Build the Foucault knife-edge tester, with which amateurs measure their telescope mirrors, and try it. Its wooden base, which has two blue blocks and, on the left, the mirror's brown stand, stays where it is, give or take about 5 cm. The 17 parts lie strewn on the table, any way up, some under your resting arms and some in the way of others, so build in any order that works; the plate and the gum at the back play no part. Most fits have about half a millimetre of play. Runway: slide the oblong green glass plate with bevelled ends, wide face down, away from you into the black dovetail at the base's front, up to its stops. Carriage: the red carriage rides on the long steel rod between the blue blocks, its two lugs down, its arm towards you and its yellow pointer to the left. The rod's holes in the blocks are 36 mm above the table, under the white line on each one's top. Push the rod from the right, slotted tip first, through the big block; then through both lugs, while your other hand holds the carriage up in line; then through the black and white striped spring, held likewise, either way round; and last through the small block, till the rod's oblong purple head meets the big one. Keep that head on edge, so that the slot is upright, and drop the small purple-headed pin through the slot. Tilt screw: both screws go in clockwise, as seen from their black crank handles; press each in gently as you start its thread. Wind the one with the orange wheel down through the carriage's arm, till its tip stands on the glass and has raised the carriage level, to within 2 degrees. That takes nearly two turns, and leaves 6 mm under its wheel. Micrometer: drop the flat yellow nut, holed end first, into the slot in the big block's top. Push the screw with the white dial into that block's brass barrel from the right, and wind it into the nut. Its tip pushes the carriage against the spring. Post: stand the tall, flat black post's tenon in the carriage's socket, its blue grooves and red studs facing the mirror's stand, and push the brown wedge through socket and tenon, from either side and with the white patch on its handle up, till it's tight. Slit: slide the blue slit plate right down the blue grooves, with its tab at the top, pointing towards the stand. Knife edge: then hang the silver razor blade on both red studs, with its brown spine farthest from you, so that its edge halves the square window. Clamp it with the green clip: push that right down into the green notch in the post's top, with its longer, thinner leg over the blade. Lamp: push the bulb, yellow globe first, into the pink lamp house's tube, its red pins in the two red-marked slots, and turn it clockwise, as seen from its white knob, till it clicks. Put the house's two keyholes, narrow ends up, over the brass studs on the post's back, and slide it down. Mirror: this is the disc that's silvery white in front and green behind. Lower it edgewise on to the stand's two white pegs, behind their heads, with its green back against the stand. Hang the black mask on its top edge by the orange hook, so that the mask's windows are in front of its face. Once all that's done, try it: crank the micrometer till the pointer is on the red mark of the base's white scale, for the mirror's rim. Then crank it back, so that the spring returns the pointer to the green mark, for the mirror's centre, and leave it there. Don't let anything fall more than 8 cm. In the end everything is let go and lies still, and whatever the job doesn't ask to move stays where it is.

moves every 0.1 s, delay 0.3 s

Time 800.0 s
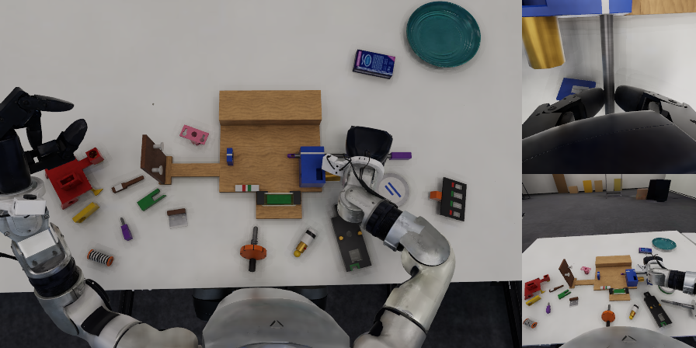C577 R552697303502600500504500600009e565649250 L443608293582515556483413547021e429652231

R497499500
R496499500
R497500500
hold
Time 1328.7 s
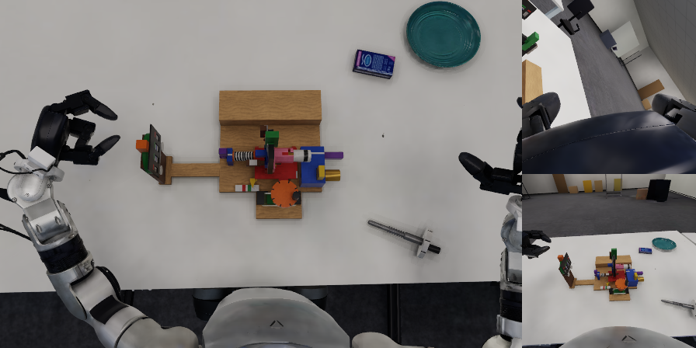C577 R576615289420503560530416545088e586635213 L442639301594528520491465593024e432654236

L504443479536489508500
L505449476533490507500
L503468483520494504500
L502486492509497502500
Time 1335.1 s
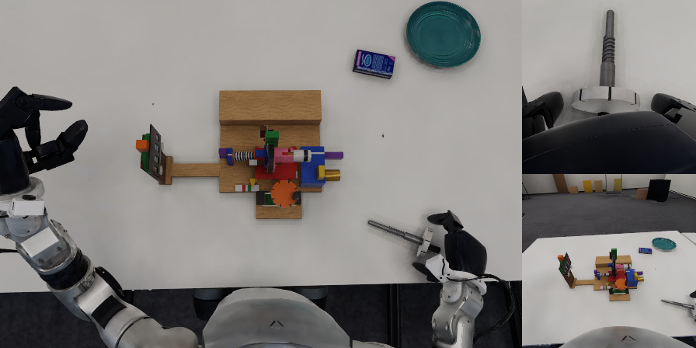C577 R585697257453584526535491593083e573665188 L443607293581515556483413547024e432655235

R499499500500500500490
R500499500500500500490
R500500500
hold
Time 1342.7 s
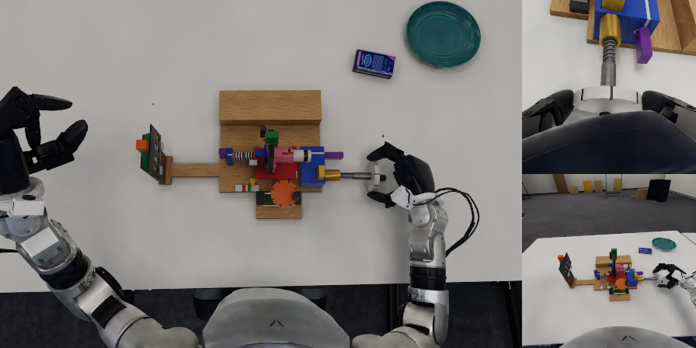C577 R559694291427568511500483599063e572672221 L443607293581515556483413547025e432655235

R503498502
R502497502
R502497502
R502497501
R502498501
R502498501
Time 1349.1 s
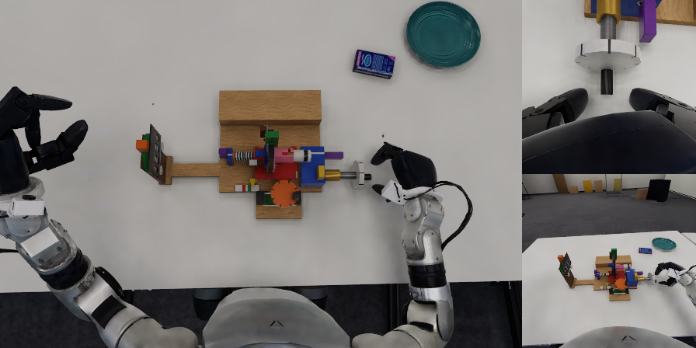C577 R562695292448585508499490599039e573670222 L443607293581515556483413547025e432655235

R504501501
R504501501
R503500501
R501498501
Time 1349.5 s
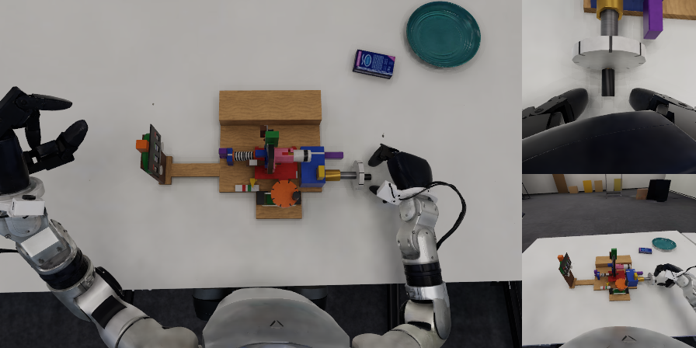C577 R562697292449586508500491600039e573671223 L443607293581515556483413547025e432655235

R501498501
hold
hold
hold
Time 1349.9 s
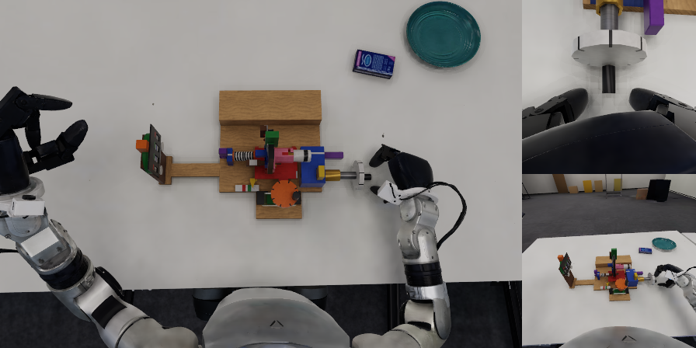C577 R562698292450586508501492600039e573671223 L443607293581515556483413547025e432655235

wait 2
R497501500
R496503500
R494504500
R492505500
R491505500
R491505500
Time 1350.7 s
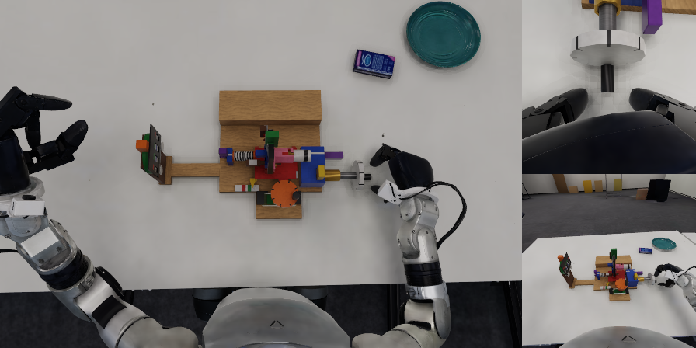C577 R562698292450586508501491600039e572671223 L443607293581515556483413547025e432655235

R491505500
R492505500
R494504500
R496503500
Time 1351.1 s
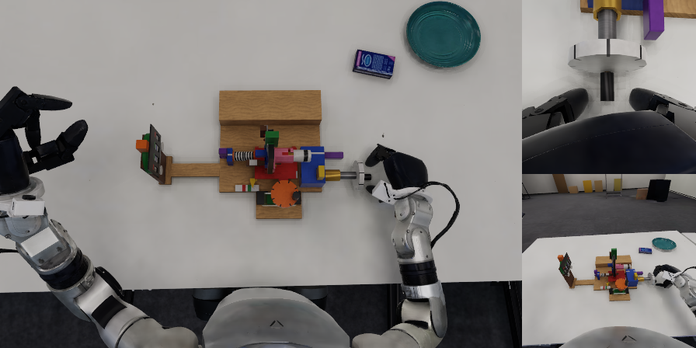C577 R560699293450586508501491600039e571672223 L443607293581515556483413547025e432655235

R497502499
R497502499
R497502499
R497502499
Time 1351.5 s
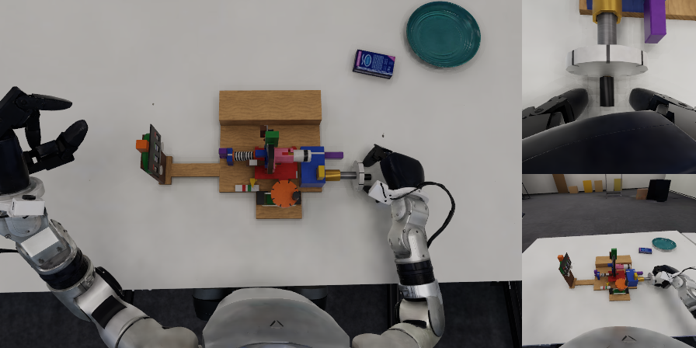C577 R559700293450586508501491600039e571672223 L443607293581515556483413547025e432655235

R498501499
hold
hold
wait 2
R500501500500500501463
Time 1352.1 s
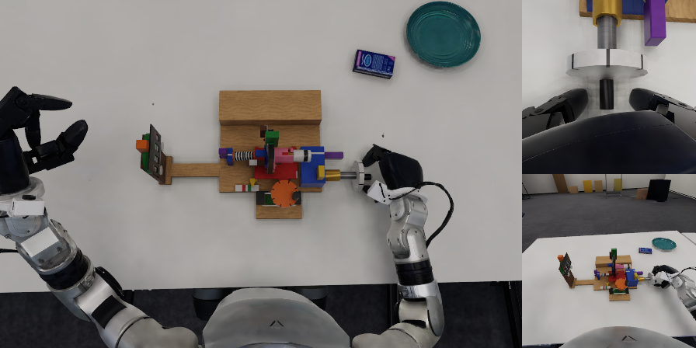C577 R558700293450586508500491600039e571673223 L443607293581515556483413547025e432655235

R500501500500500500463
R500500500500500500476
R500500500500500500492
R500500500500500500492
R500500500500500500492
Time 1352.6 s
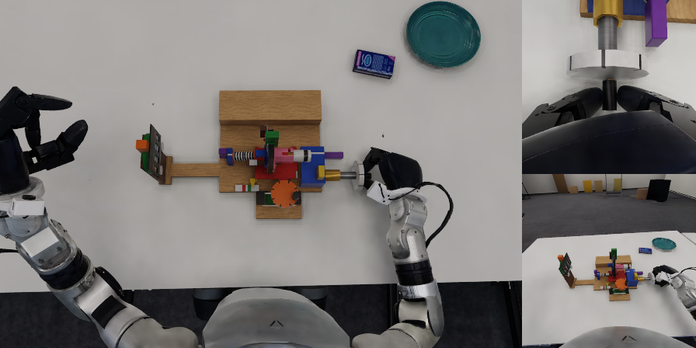C577 R558700293450586508500491600012e571673223 L443607293581515556483413547025e432655235

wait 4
R499500494
R498500489
R497495486
R498492487
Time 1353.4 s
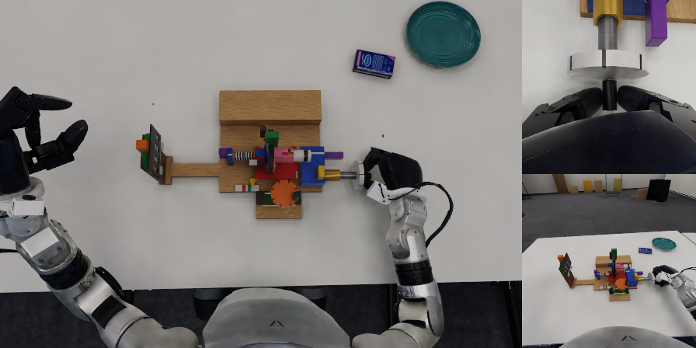C577 R558700292450586508500491600012e571673223 L443607293581515556483413547025e432655235

R499489488
R499486490
R498484493
R498483496
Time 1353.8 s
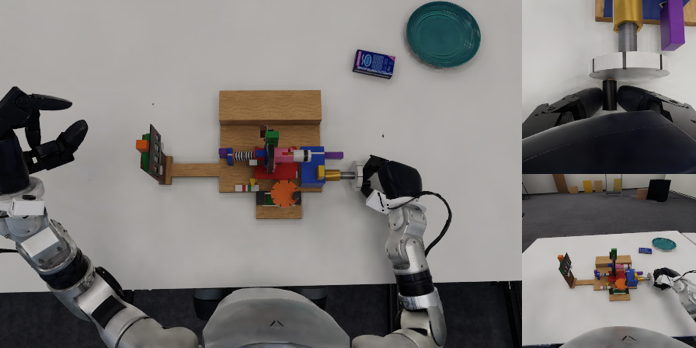C577 R557699288450586508501491600012e572673219 L443607293581515556483413547025e432655235

R498482499
R497482502
R497482506
R497483509
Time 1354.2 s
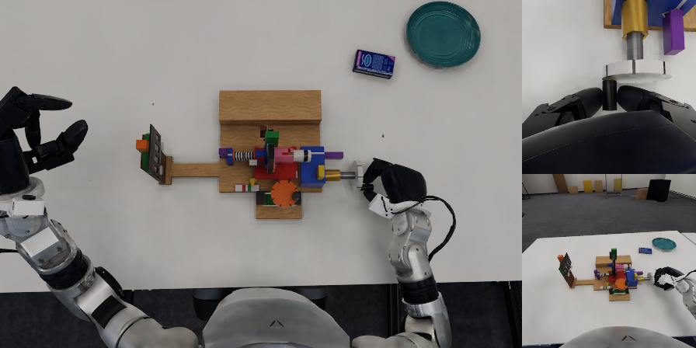C577 R557695285450586508501492600012e573672217 L443607293581515556483413547025e432655235

R497486512
R497489513
R497495514
R498498515
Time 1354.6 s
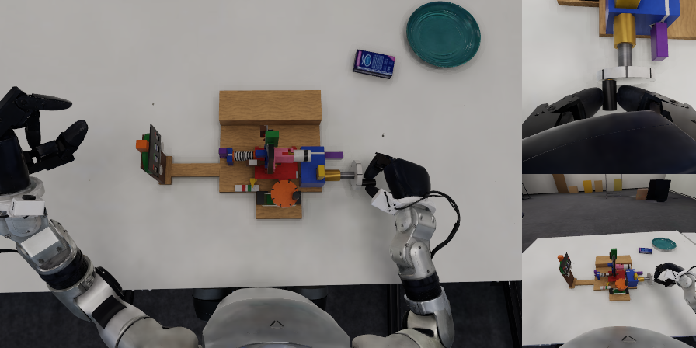C577 R557689288450586509501491600012e574671220 L443607293581515556483413547025e432655235

R498502515
R497505515
R498508514
R498510512
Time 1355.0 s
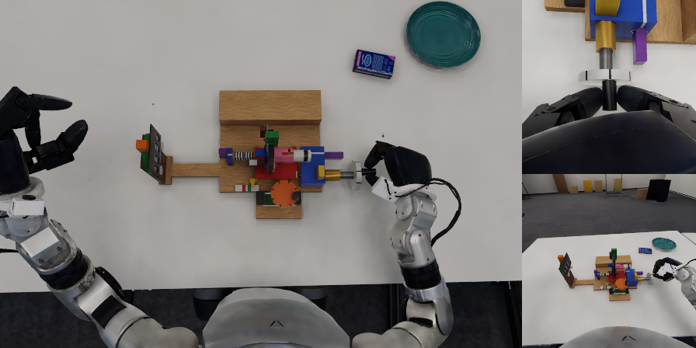C577 R557687293450586509501491600012e573670225 L443607293581515556483413547025e432655235

R498512510
R497513508
R498514505
R498514502
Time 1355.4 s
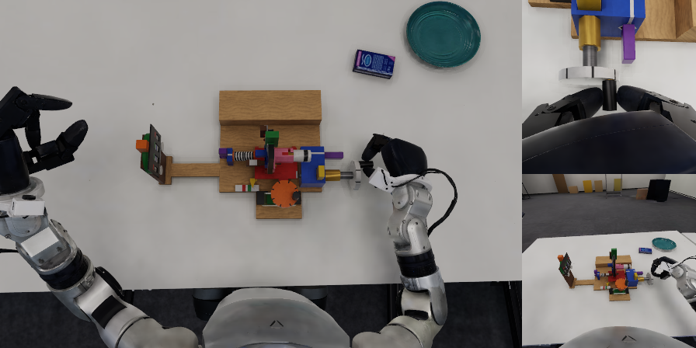C577 R556690297449586508501491600012e571670228 L443607293581515556483413547025e432655235

R498513498
R498513495
R497511492
R497509490
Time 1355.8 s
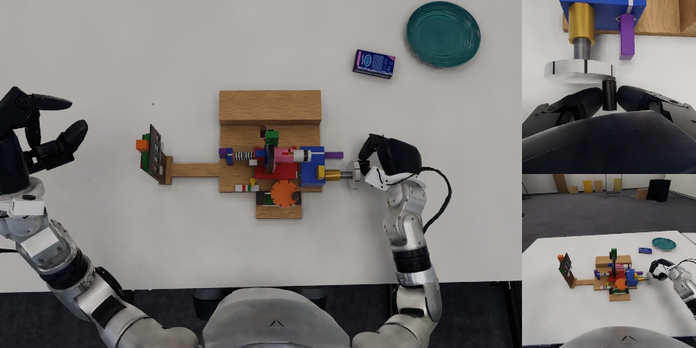C577 R556695298450586508501491600012e570671229 L443607293581515556483413547025e432655235

R497506488
R497503487
R497499486
R497497485
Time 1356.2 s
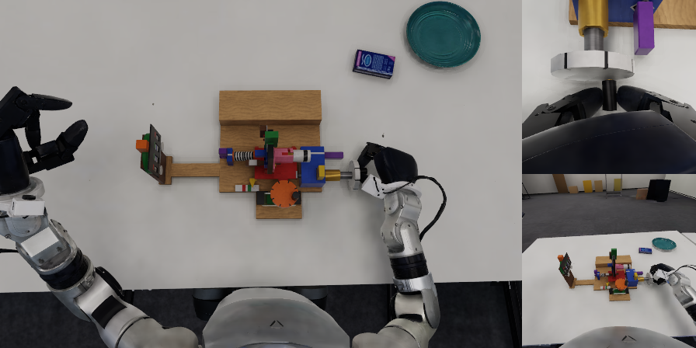C577 R556700295450586508501491600012e569673226 L443607293581515556483413547025e432655235

R497493486
R497490486
R497487489
R497485491
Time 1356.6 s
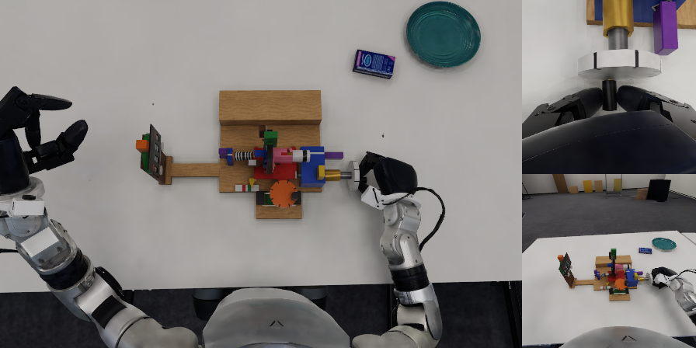C577 R556700290450586509501491600012e570674221 L443607293581515556483413547025e432655235

R497484494
R496483496
R497482500
R497482504
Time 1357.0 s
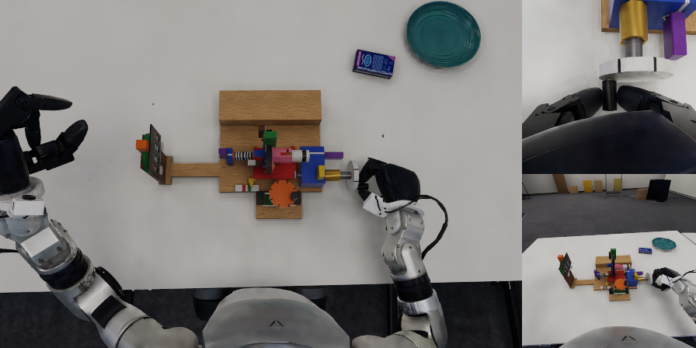C577 R555697286450586508501492600012e572673218 L443607293581515556483413547025e432655235

R496482508
R496484510
R496487512
R497492513
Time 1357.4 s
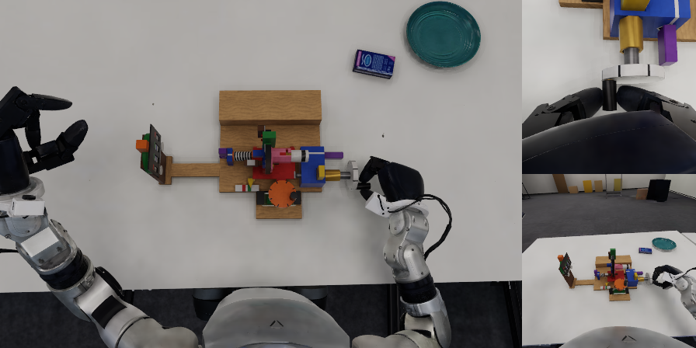C577 R555691286450586508502492600012e573672219 L443607293581515556483413547025e432655235

R497497514
R497500515
R497503515
R497506515
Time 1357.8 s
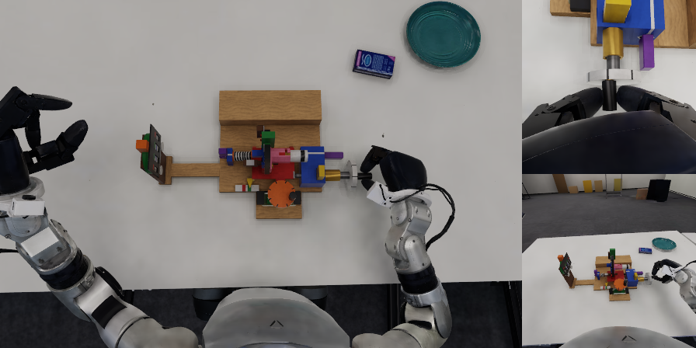C577 R555687290450586509501490600012e573670224 L443607293581515556483413547025e432655235

R497509513
R497511512
R497512509
R497514507
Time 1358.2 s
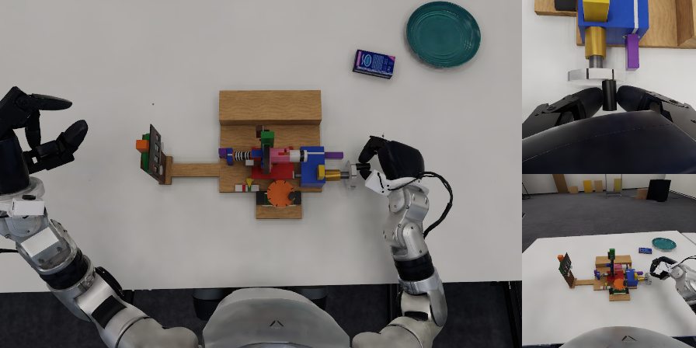C577 R554688296450586509501491600012e571670228 L443607293581515556483413547025e432655235

R497514503
R497514500
R497513496
R497514493
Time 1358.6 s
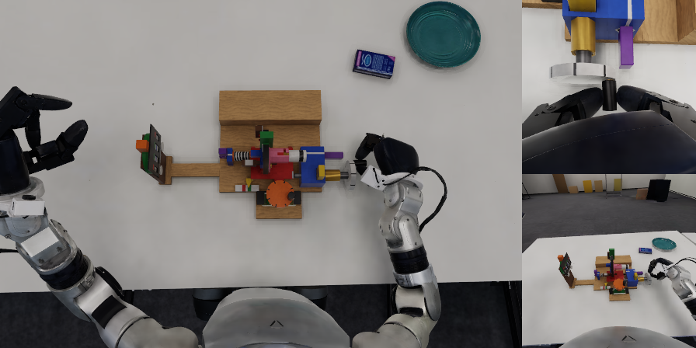C577 R554693298450586508501491600012e569671229 L443607293581515556483413547025e432655235

R497511492
R497507492
R497504492
R497502495
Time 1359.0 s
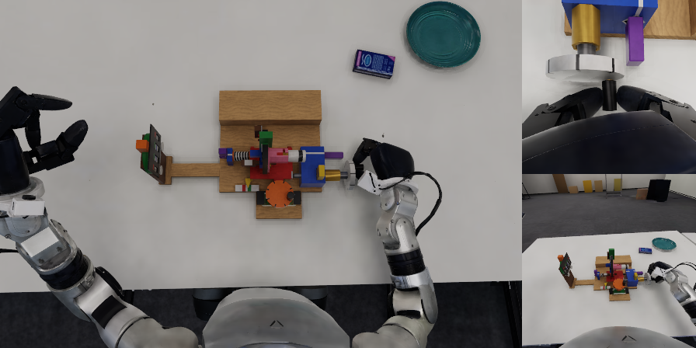C577 R553698297450586508501491600012e568673228 L443607293581515556483413547025e432655235

R498500495
R498500494
R497501491
R497500492
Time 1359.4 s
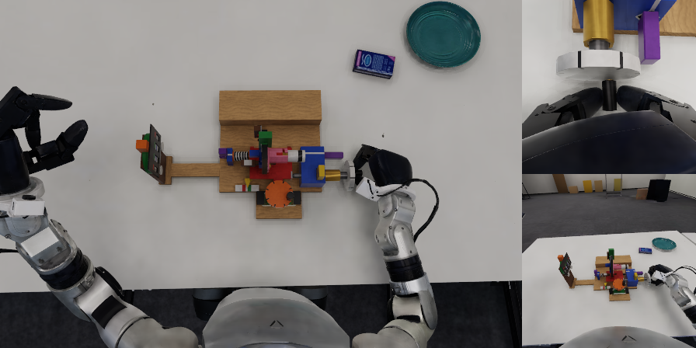C577 R553700294450586509501491600012e569674225 L443607293581515556483413547025e432655235

R497499495
R497499498
R498500499
R498500499
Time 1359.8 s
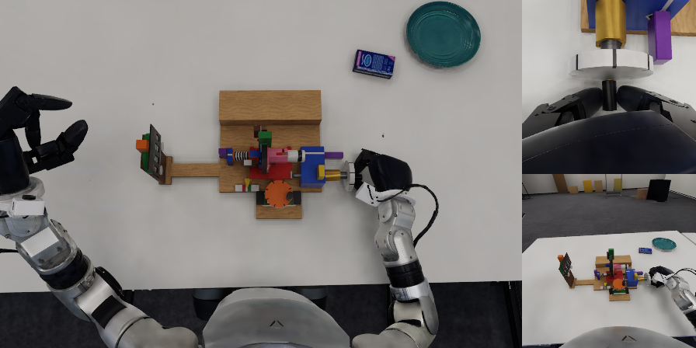C577 R553700292450586509501491600012e569674223 L443607293581515556483413547025e432655235

R498500499
R498500499
R498500499
R498500499
R498500499
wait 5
R498498495
R498496489
R498493487
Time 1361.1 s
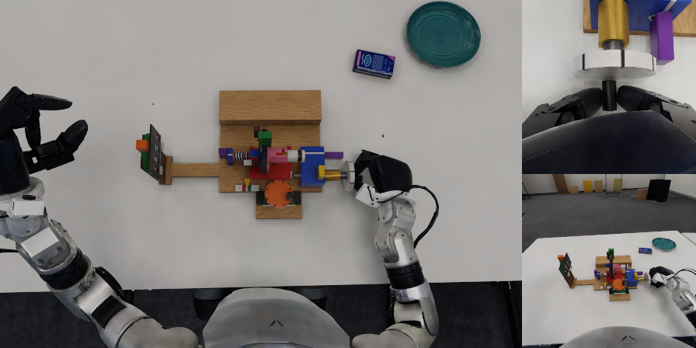C577 R553700291450586509501491600012e569674222 L443607293581515556483413547025e432655235

R499490488
R500487491
R500485493
R500484497
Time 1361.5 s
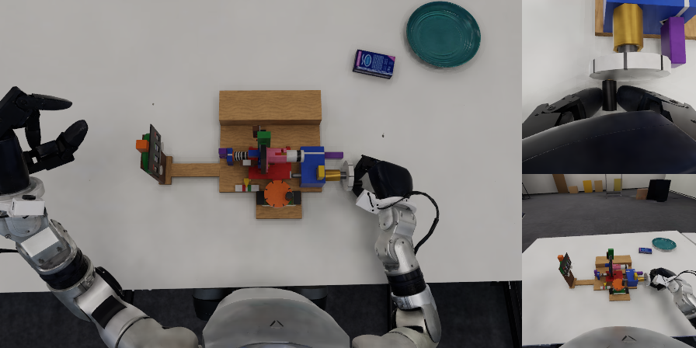C577 R553699288450586508501491600012e570674220 L443607293581515556483413547025e432655235

R500483500
R500483504
R500482507
R501488506
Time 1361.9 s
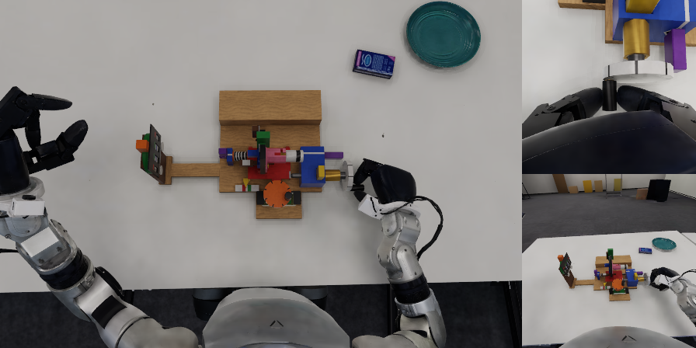C577 R552695285450586507500492600012e571673218 L443607293581515556483413547025e432655235

R501493504
R501496503
R501496503
R501496503
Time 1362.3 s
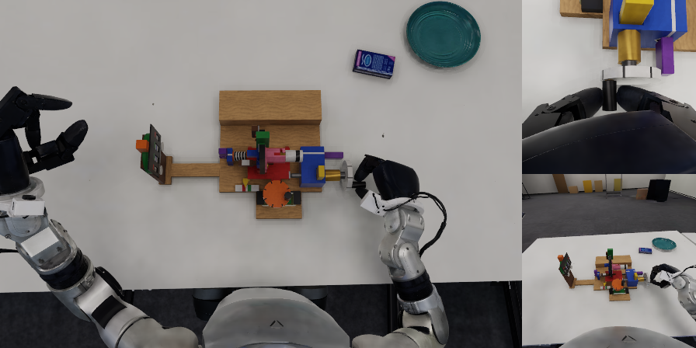C577 R552691286450586507500492600012e572672220 L443607293581515556483413547025e432655235

R501496503
R501496503
R501497502
R501499501
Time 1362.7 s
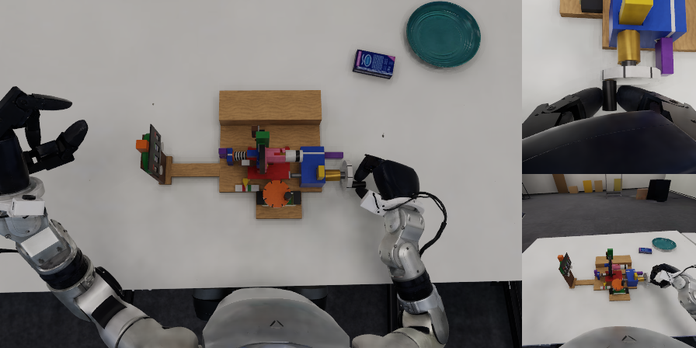C577 R552691286450586507500492600012e572672220 L443607293581515556483413547025e432655235

hold
hold
R501496504
R500492507
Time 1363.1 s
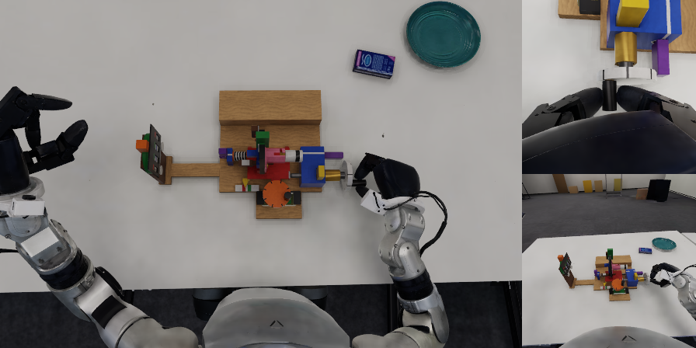C577 R552690287450586508500491600012e572672221 L443607293581515556483413547025e432655235

R500493511
R500497512
R500501513
R499503514
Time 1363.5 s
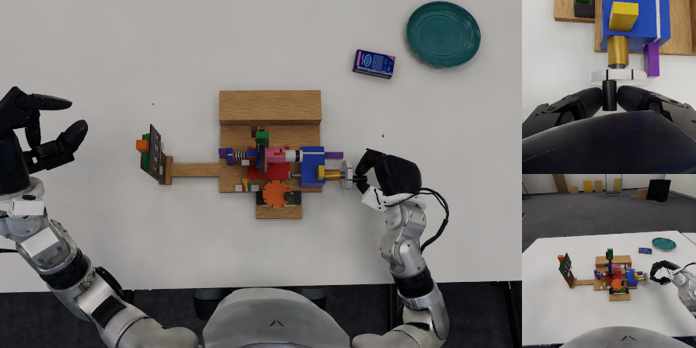C577 R552687289450586509500489599012e572671223 L443607293581515556483413547025e432655235

R500504509
R500506508
R500507507
R500507508
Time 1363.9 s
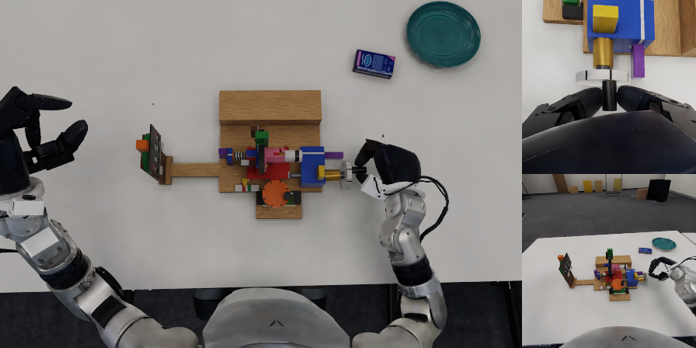C577 R552687293450586508500490600012e571671227 L443607293581515556483413547025e432655235

R500505505
R500506504
R500507504
R500509505
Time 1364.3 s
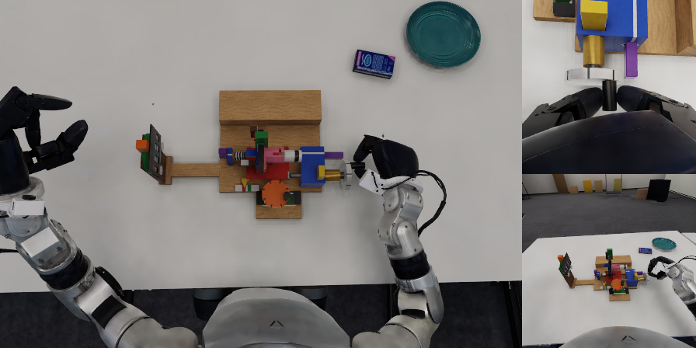C577 R552688296450586509500490600012e570671229 L443607293581515556483413547025e432655235

R500508504
R500506503
R500503501
R501502500
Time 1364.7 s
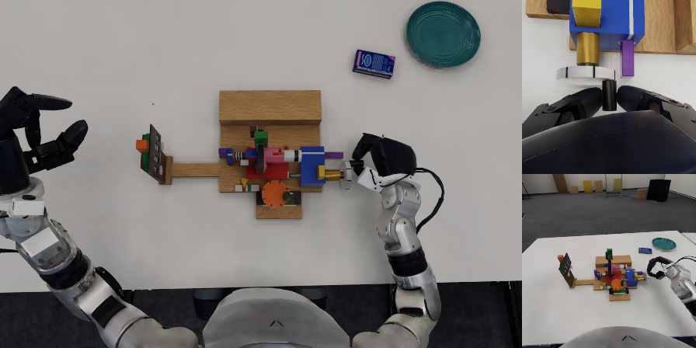C577 R551690297450586509500490600012e569671230 L443607293581515556483413547025e432655235

hold
hold
hold
hold
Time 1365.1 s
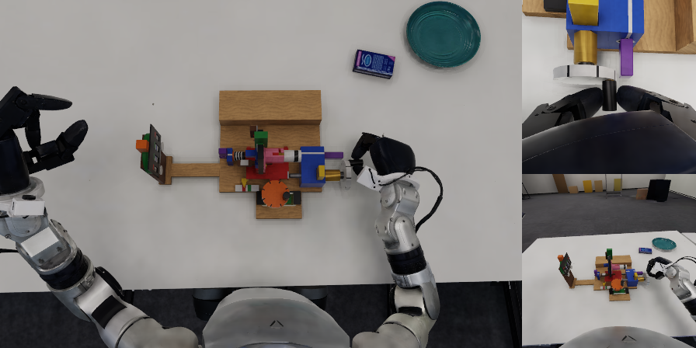C577 R551691298450586508500490600012e569671230 L443607293581515556483413547025e432655235

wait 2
R501495496
R502489492
R502488488
R502491485
R502495484
